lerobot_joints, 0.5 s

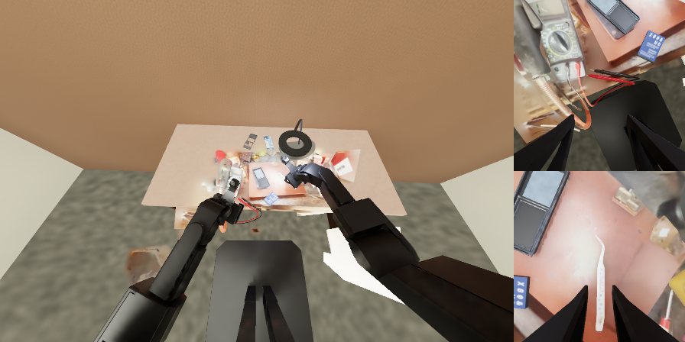R joints -17 13 20 -62 -8 33 47, 548 -140 32, 29 31 -91, 72 -70 -1, 28. L joints -14 -12 -21 111 5 -2 -68, 380 114 128, 38 -18 -91, -43 -90 0, 61. Torso joints 0. Base. Camera 217 25 683, 50 -1 -87, 0 -100 1
{"right_j1.pos": -16.8, "right_j2.pos": 12.9, "right_j3.pos": 19.8, "right_j4.pos": -62.2, "right_j5.pos": -8.4, "right_j6.pos": 33.4, "right_j7.pos": 47.5, "right_grip.pos": 28, "left_j1.pos": -14.1, "left_j2.pos": -11.5, "left_j3.pos": -20.9, "left_j4.pos": 110.6, "left_j5.pos": 5.3, "left_j6.pos": -2.0, "left_j7.pos": -68.4, "left_grip.pos": 61, "t1.pos": 0.0, "forward.pos": 0.0, "left.pos": 0.0, "turn_left.pos": 0.0}

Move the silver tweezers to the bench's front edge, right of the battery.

{"right_j1.pos": -17.8, "right_j2.pos": 12.3, "right_j3.pos": 20.6, "right_j4.pos": -58.7, "right_j5.pos": -6.9, "right_j6.pos": 33.0, "right_j7.pos": 44.5, "right_grip.pos": 28, "left_j1.pos": -14.1, "left_j2.pos": -11.5, "left_j3.pos": -20.9, "left_j4.pos": 110.6, "left_j5.pos": 5.3, "left_j6.pos": -2.0, "left_j7.pos": -68.4, "left_grip.pos": 61, "t1.pos": 0.0, "forward.pos": -0.2, "left.pos": -0.2, "turn_left.pos": 0.0}
